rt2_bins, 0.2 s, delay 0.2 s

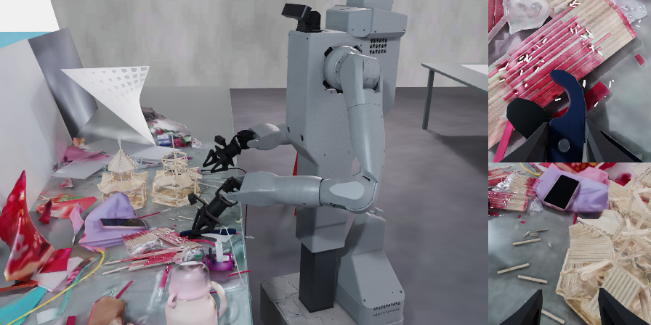R 432 -190 145, 87 28 -40, 37 -91 18, 49. L 577 116 31, 65 -14 -74, -20 -98 0, 31. Camera 981 1692 881, -33 -88 -34, -94 35 0

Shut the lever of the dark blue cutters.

0 130 150 123 132 134 154 199 127 128 139 129 130 128 254
